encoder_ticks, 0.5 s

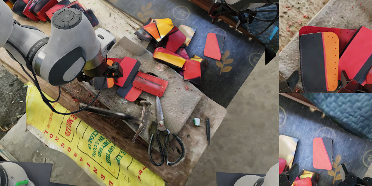R joints -14 22 21 -119 -11 138 26, 579 -307 123, 0 0 -100, -20 -98 0, 84. L joints 0 14 -33 -151 1 167 -39, 358 112 54, 1 -15 -99, 11 -98 15, 86. Camera -1 1 876, 37 -2 -93, 5 -100 4
1894,2293,2292,692,1921,3621,2345,84,2050,2207,1674,331,2057,3950,1601,86

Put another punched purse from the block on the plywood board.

1894,2293,2292,692,1921,3621,2345,84,2050,2204,1674,328,2057,3950,1600,47
